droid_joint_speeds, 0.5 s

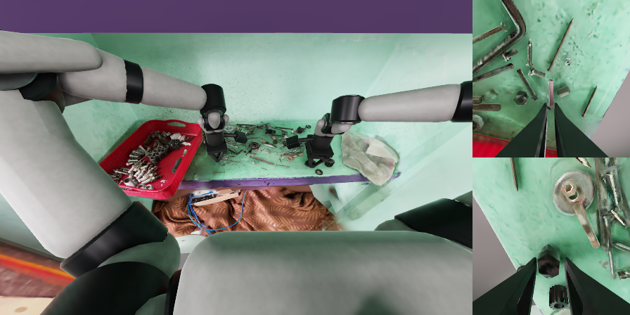R joints 35 138 63 -132 59 51 -52, 444 -229 16, -2 -7 -100, 99 -17 0, 34. L joints 41 155 77 -123 84 56 -39, 453 130 23, 0 1 -100, -98 -22 0, 8. Torso joints 677. Base. Camera 66 64 434, 69 -1 -72, 0 -100 1

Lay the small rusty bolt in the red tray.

[-0.11, -0.04, -0.02, -0.02, -0.01, 0.00, -0.12, 0.61, -0.12, -0.05, 0.00, -0.03, 0.00, 0.02, -0.13, 0.97, 0.000, 0.000, 0.000, 0.000]
